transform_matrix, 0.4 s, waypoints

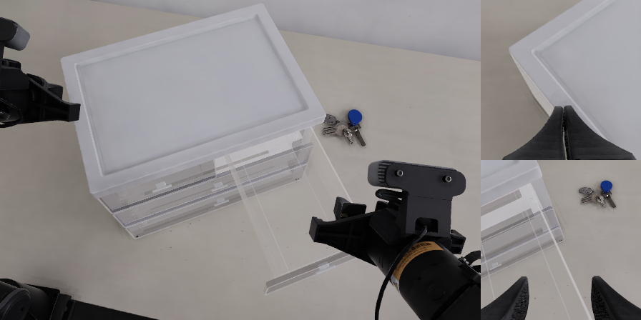R 197 -161 257, 64 24 -73, 17 -97 -17, 46. L 266 263 282, 64 -7 -77, -10 -99 1, 0. Camera 12 -49 708, 44 9 -89, 21 -98 0
right matrix: 0.750 0.165 0.640 0.197 0.014 -0.972 0.235 -0.161 0.661 -0.168 -0.731 0.257; gripper: 0.046
left matrix: 0.764 -0.101 0.637 0.266 -0.070 -0.995 -0.074 0.263 0.641 0.012 -0.767 0.282; gripper: 0.000

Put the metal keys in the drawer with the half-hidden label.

right matrix: 0.829 -0.258 0.496 0.342 -0.279 -0.960 -0.033 -0.190 0.484 -0.111 -0.868 0.213
left matrix: 0.765 -0.101 0.637 0.266 -0.070 -0.995 -0.074 0.263 0.641 0.012 -0.768 0.282
